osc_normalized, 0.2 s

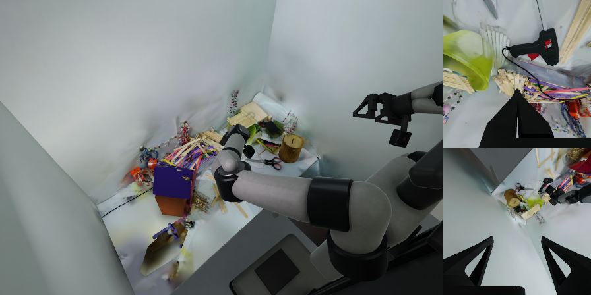R 200 -244 438, 57 2 -82, 46 82 34, 89. L 561 17 123, 45 3 -89, -34 93 -14, 0. Camera 23 432 955, 50 -37 -78, -58 -82 1

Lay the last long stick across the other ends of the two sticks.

[0.000, 0.000, 0.000, 0.000, 0.000, 0.000, -0.98, 0.007, -0.004, -0.021, -0.005, 0.007, 0.007, 1.00]
